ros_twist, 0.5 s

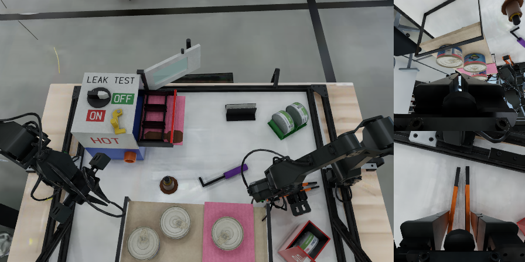R -38 -311 37, 10 -40 -91, -97 -24 0, 32. L -130 244 267, -36 -60 -71, 87 -50 -2, 0. Camera -304 9 1034, 43 0 -90, -1 -100 -1

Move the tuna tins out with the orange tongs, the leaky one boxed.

right_twist: {linear: {x: 0.002, y: -0.004, z: -0.018}, angular: {x: 0.00, y: 0.00, z: 0.00}}
right_gripper: {position: 0.000}
left_twist: {linear: {x: 0.000, y: 0.000, z: 0.000}, angular: {x: 0.00, y: 0.00, z: 0.00}}
left_gripper: {position: 0.000}
